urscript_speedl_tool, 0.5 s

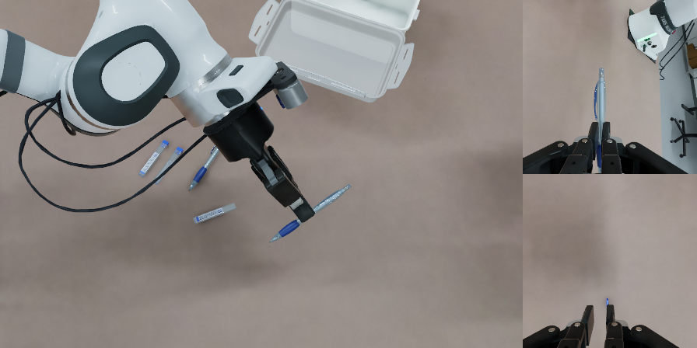R 502 699 423, 0 100 6, -5 -6 100, 17. L 63 654 259, 59 61 -53, 10 -71 -70, 8. Camera 799, 1 90 43, 100 -1 0

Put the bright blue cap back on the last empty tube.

speedl(in_tool([-0.031, 0.004, 0.100, 0.04, 0.02, 0.02]), a=5) # right
rq_move(206) # right
speedl(in_tool([0.047, -0.024, 0.021, 0.15, -0.21, 0.43]), a=5) # left
rq_move(239) # left
